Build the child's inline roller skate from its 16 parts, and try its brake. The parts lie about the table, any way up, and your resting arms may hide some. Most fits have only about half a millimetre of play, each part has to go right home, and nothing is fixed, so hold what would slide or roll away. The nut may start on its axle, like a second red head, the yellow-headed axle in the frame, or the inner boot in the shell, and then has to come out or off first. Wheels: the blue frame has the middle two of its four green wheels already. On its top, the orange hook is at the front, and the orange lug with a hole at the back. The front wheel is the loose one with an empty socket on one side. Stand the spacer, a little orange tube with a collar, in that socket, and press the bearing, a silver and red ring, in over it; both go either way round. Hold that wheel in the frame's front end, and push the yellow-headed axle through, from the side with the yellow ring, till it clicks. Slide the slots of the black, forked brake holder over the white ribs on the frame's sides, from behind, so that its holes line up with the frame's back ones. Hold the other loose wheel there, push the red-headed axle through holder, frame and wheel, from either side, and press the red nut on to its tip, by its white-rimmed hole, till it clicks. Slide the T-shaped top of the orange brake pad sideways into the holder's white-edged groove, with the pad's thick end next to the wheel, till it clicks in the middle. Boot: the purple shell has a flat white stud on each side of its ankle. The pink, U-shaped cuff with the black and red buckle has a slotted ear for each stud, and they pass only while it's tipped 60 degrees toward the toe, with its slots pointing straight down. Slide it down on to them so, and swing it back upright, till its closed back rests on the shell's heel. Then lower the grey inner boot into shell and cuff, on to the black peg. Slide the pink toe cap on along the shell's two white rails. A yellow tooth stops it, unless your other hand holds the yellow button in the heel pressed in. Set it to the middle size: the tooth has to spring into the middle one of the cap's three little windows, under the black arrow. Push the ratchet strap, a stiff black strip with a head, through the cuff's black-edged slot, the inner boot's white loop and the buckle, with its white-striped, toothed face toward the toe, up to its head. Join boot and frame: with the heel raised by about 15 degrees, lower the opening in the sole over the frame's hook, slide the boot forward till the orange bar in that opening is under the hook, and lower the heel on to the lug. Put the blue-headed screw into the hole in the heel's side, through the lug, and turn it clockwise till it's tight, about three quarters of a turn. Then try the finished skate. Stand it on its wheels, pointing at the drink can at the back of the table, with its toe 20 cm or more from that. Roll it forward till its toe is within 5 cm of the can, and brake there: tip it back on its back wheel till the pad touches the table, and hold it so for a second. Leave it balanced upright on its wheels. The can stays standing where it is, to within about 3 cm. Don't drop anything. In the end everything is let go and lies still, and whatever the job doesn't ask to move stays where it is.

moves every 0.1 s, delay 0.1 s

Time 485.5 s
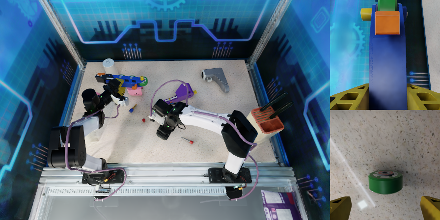C561 R500725345478597513547499588069 L449686392561502579501600497033

R501502499
hold
hold
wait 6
R500500500500495499500
R500499500500491498500
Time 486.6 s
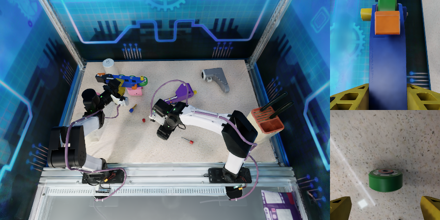C561 R500725345479597512547499588069 L449686392561502579501600497033

R499498500501485497500
R497497500501480497500
R497498499501476496500
R498500499500474495500
R498502497499472494500
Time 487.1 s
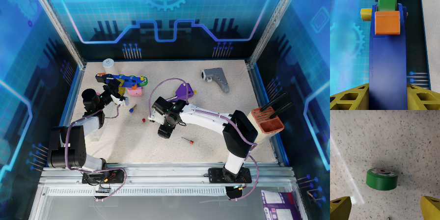C561 R500722346479597513531494595069 L449686392561502579501600497033

R498505496498471493500
R498506494498470492500
R499506494498469492500
R499505494497469493500
R499505494497469493500
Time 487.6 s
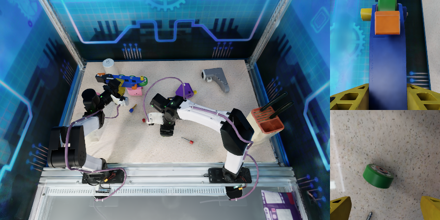C561 R500720347482598509499490600069 L449686392561502579501600497033

R499505494497470493500
R500506493497470493500
R500506493497470492500
R500506492497470492500
R500506492497470492500
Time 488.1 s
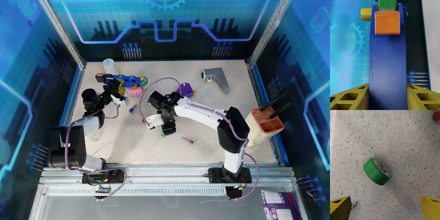C561 R499719348486599506465489593069 L449686392561502579501600497033

R501506492497469492500
R502506493497469491500
R502507493497470491500
R502507493497470490500
R503507493498471490500
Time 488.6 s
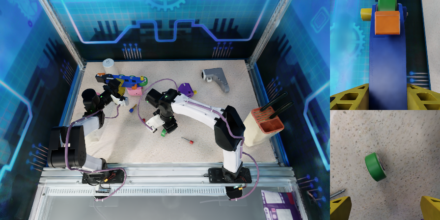C561 R499717348491600503434491575069 L449686392561502579501600497033

R503507493498473490500
R503508492498474491500
R503508492498478491500
R503509492498481492500
R503510492497486493500
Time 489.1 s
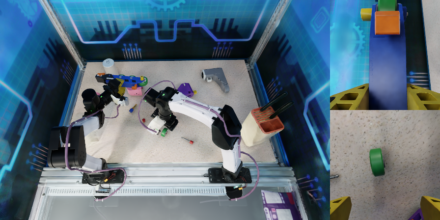C561 R499716348494600503418493557069 L449686392561502579501600497033

R502510492497491494500
R502511492497494494500
R501510493497495494500
R501510493497496495500
R501511493497497495500
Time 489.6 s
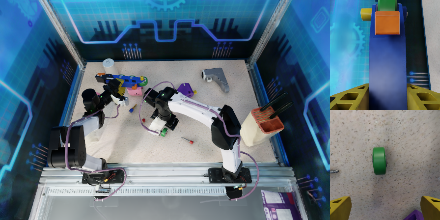C561 R500716348496600503414495550069 L449686392561502579501600497033

R502510493497497496500
R502506495498498497500
R502503497
R502501499
hold
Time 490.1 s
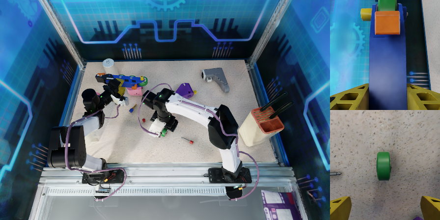C561 R500718346500600501412499548069 L449686392561502579501600497033

hold
hold
R500511500500500500467
R500520499500500500467
R500528499500500500481
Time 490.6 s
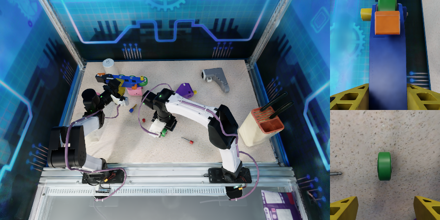C561 R500718346500600501412500548047 L449686392561502579501600497033

R498530500
R495524502
R493519503502499503500
R494516503502500503500
R495516503502500502500
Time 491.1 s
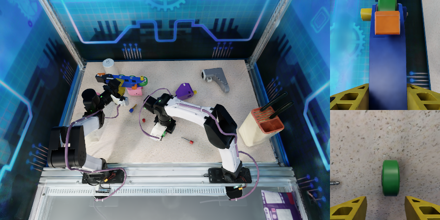C561 R501727345502600499412502547037 L449686392561502579501600497033

R496515502
R496514502
R497514502
R497514502
R497513501
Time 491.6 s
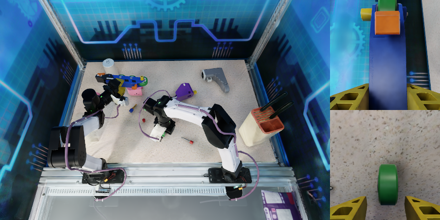C561 R501730346502600500412501547037 L449686392561502579501600497033

R498510501
R498507501
R498506501
R498506501
R498506501
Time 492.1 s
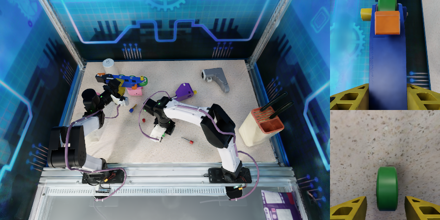C561 R500732346501600500412501547037 L449686392561502579501600497033

R499504500
R499502501
R499501500
hold
hold
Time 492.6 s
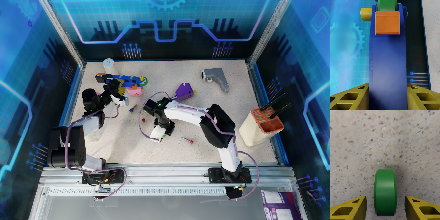C561 R500733346500600501412500547037 L449686392561502579501600497033

hold
hold
R501500500500500500471
R500500500500500500471
R500492500500500500485
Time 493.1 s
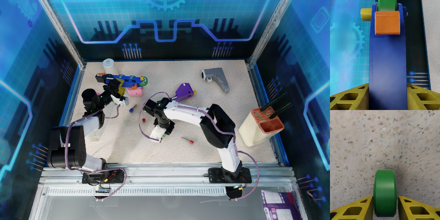C561 R500733346500600501412500547020 L449686392561502579501600497033

R500484500500500500489
R500477500500500500489
R500471500500500500489
R499473501
R500478500
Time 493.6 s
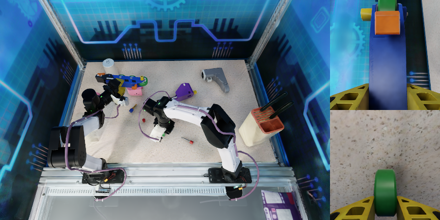C561 R500731346501600501412501547020 L449686392561502579501600497033

R501483499
R500483500
R499483501
R498483501
R498485501
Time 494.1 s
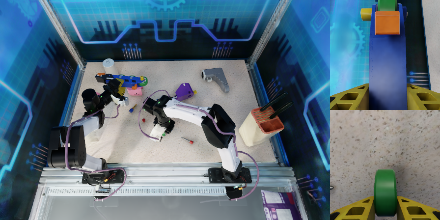C561 R500729346502600500412502547020 L449686392561502579501600497033

R499488501
R500491500
R499493500
R499496501
R499499501
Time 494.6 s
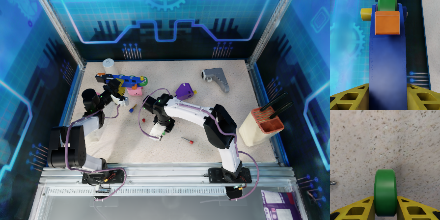C561 R500726346501600501412501547020 L449686392561502579501600497033

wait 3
R501498501502499504490 L502503500496498500490
R503496502504499508490 L503506499491496500490
R505493504507498514490 L505509498485493499490
R506494506508497517490 L508511497482491499490
R503495510510496521490 L509514498478489498490
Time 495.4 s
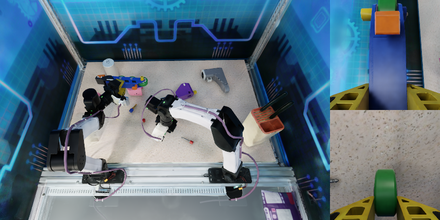C561 R503722345493600506411490545020 L450688391557509581501599488033

R500495513510496524490 L507516500475487497490
R497494513511495526490 L505515501474486496490
R494491513512494527490 L504513501474486495490
R492489514513494528490 L505512499474486494490
R491488514513494529490 L506512498474486494490
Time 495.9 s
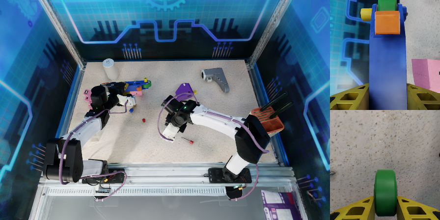C561 R508720347471594517415467541020 L454694390547530583507592462033

R491486514514494529490 L507511497475486493490
R491484514514493530490 L508510496475487492490
R491482514515492530490 L508510496475487491490
R491480514516492530490 L508511496474487490490
R491478513516492530490 L510515496473487489490
